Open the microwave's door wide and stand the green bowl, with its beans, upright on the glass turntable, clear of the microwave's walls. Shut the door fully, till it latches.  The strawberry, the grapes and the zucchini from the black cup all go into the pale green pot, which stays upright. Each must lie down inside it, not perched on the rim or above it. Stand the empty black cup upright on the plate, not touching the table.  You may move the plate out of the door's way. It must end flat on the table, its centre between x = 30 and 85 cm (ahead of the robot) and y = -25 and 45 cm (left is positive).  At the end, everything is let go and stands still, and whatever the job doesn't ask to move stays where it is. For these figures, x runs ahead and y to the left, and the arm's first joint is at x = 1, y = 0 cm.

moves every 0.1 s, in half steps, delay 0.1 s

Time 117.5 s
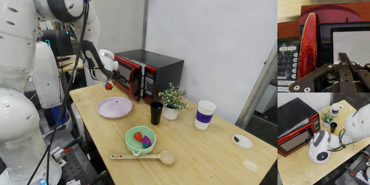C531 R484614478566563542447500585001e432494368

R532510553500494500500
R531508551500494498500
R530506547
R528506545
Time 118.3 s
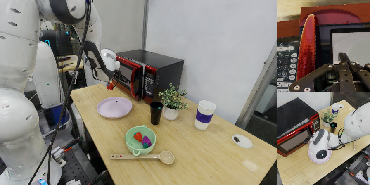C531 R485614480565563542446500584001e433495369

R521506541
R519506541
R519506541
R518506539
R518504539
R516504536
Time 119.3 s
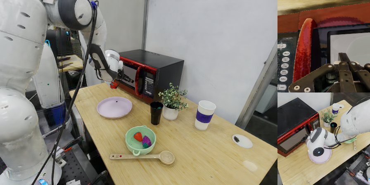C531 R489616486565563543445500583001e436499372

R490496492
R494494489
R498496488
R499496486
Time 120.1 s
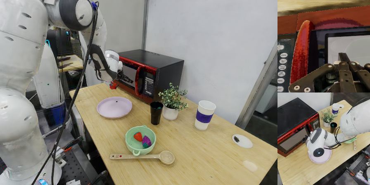C531 R488616485565563543444501583001e436499372

R499492496
R500496498
hold
hold
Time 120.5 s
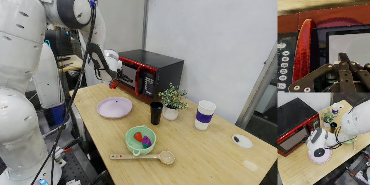C531 R488615484565562543444500583001e436498371

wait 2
R501502504
R501502504
R501502504
R501502504
R501502504
R478498482
R455496460
R431490423
R418478391
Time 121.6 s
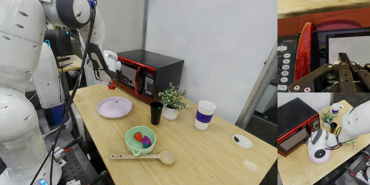C531 R484616482564563543444500583001e434496369

R447470356500508498516
R481462332500512498516
R527462320500518498529
R560466318500520500520
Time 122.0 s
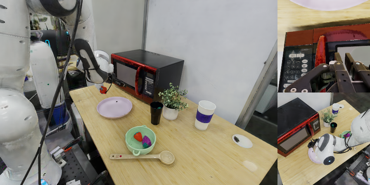C531 R478615463566563541447500585017e428489360

R578470318500520500532
R581474323499520504526
R578478328499520506534
R573478335501520506525
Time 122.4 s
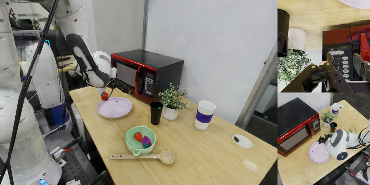C531 R491612438571563532458502591050e423483349

R572478340501518506532
R571478342501518506522
R579492379501514506519
R589506416503512505510
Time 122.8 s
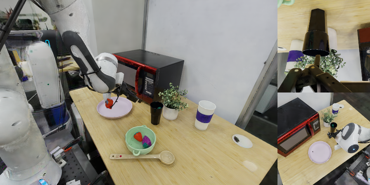C531 R504611415574563525467502594082e422480342

R585522466503506505506
R580536501501502506500
R557536521502500508500
R536532523500498508500
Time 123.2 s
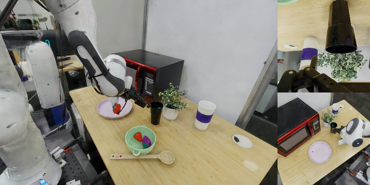C531 R515612409575562523470502595087e425481341

R520524516500498508500
R512514510500498508500
R509508506502498508500
R507506505501500506500
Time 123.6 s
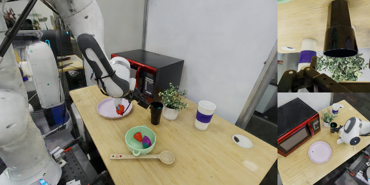C531 R517614411574563523469501595087e429483344

R507506503
R504506501
R502506502
hold
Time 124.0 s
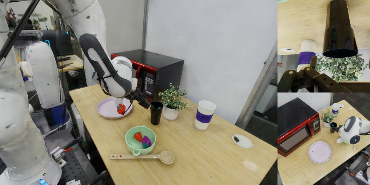C531 R518615411573564523469500595087e430483344

hold
hold
hold
hold
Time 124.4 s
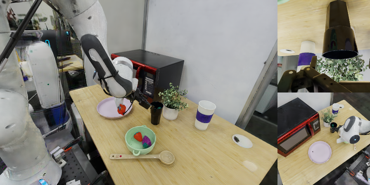C531 R518615412573564523469500595087e431484345

R511512504
R522526508
R533540513
R542550516
R543550518
R543546518
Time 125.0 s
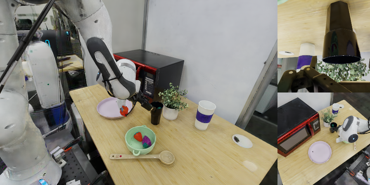C531 R522620413572565523469501595087e435486348

R538540516
R536534515
R525522513
R518512508e523512501
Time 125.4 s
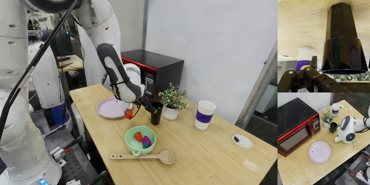C531 R526626414572566523469501595087e441490351

R511504506e514506497
R507498505
R503496505501498496460
R502496508501498496460
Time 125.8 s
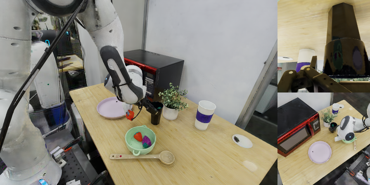C531 R527627414572566523470500595084e443491351

R500498508501498496460
R501500504502500498460
R500500500500500498460
R500500498500500500460
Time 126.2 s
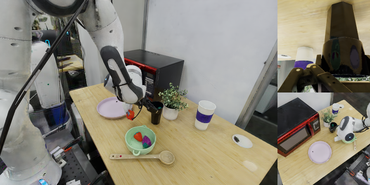C531 R527626415573564523469501595074e443491351

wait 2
R479478488
R457458479
R431438462504508507490
R409420446505516515490
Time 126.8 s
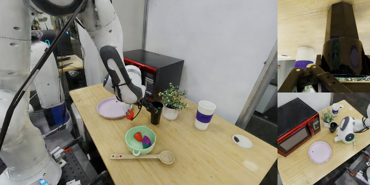C531 R525625414572565524469500595074e440489349

R403426437511532530490
R406436434511542541490
R419456437512546547490
R432470441512544547490
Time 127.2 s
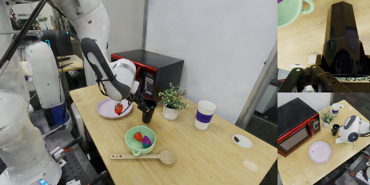C531 R513619407564576514489491599074e431483343

R444480448513540544490
R450484455513538542490
R455486462514534538490
R456484466516532536490
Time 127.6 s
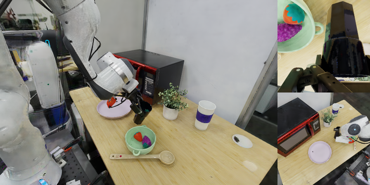C531 R506619400548588505514487598074e426481339

R458482468515530534490
R461480469515530534490
R459480470515530534490
R457480472515530534490
